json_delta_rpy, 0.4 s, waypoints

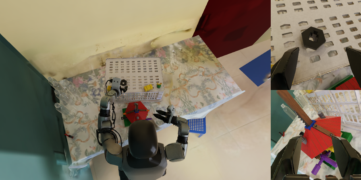R 250 -109 182, 49 84 -22, 62 -52 -59, 40. L 439 103 225, 73 -36 -59, -35 -93 14, 66. Camera -43 47 1163, 43 -3 -90, -6 -100 0

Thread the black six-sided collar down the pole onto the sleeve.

{"right": {"position": {"x": 0.1, "y": -0.2, "z": 0.0}, "rotation": {"roll": 0.0, "pitch": -0.1, "yaw": 0.0}}, "left": {"position": {"x": 9.6, "y": -1.5, "z": 4.0}, "rotation": {"roll": 2.5, "pitch": 1.0, "yaw": 5.3}}}
